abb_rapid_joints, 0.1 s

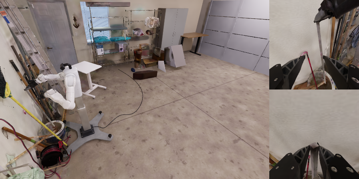R joints -53 -50 52 -115 78 40 -49, 572 -118 1030, 90 19 -40, 20 -98 -3, 23. L joints 75 -43 -49 -130 -49 36 22, 440 18 949, 75 -54 -39, -61 -79 -9, 59. Camera -158 1796 1974, -34 -77 -54, -92 40 0
T_ROB_R: MoveAbsJ [-52.5,-50.3,51.9,-114.7,78.3,40.2,-49.1], vmax, fine, tool0;
T_ROB_R: g_MoveTo 23.0;
T_ROB_L: MoveAbsJ [74.6,-43.3,-48.8,-130.1,-49.1,36.5,21.7], vmax, fine, tool0;
T_ROB_L: g_MoveTo 59.3;

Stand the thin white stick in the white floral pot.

T_ROB_R: MoveAbsJ [-54.0,-52.7,46.4,-105.6,71.6,34.8,-43.3], vmax, fine, tool0;
T_ROB_R: g_MoveTo 0.0;
T_ROB_L: MoveAbsJ [90.4,-26.4,-54.9,-133.6,-50.1,18.1,18.9], vmax, fine, tool0;
T_ROB_L: g_MoveTo 59.7;
